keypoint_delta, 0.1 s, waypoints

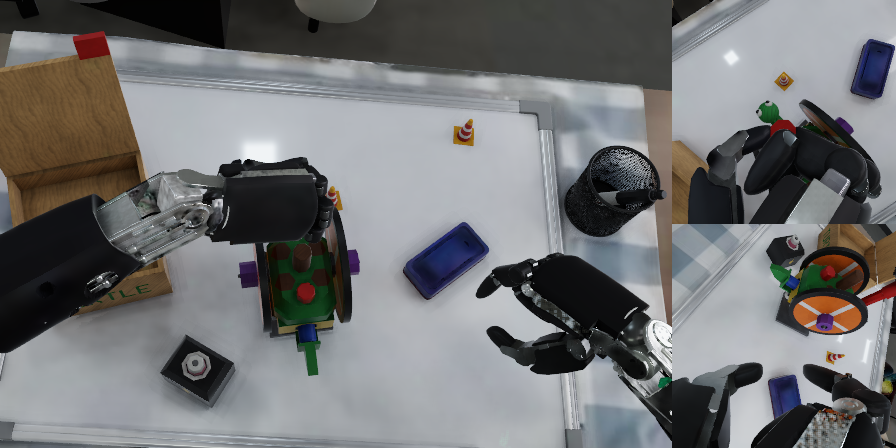R 206 699 205, -68 72 15, -36 -51 78, 33, tips 16 18 147, -2 72 142, -6 41 89, -15 37 86, -37 37 81. L 16 672 319, 23 89 39, 82 4 -58, 18, tips 40 25 134, 55 67 123, 45 47 85, 53 47 79, 68 35 63. Camera 881, 7 92 39, 100 -8 0

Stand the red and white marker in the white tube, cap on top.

R500500499502503498498497506t500501500i500499500 L500512500485500510514502489i500500500
